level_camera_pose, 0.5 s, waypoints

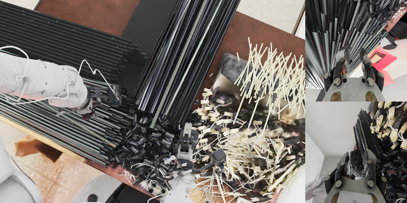R 117 969 152, 19 21 96, 21 95 -25, 44. L -204 1036 226, 15 99 -5, 5 -6 -100, 25. Camera 1216, 0 97 24, 100 0 0
R529742288519521596521595475044 L449759306515599495505494400025

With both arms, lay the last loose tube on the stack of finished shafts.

L402770318514599493456500410031
